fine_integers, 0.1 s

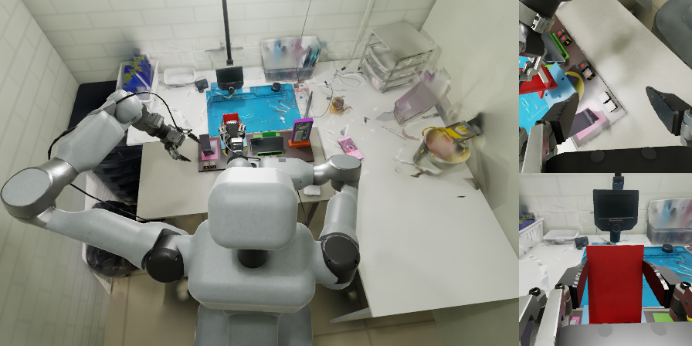R 597 123 202, 95 18 -24, 18 -98 -1, 62. L 428 245 209, 5 -55 -83, -89 36 -29, 73. Camera -187 -14 1140, 50 1 -87, 4 -100 1
59721,12319,20214,-23778,-2068,-18558,6161,42849,24529,20893,14626,-23672,7466,7342

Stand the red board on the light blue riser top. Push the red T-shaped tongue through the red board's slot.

59902,12070,18631,-23935,-1827,-18547,2087,42848,24530,20891,14643,-23675,7456,7406
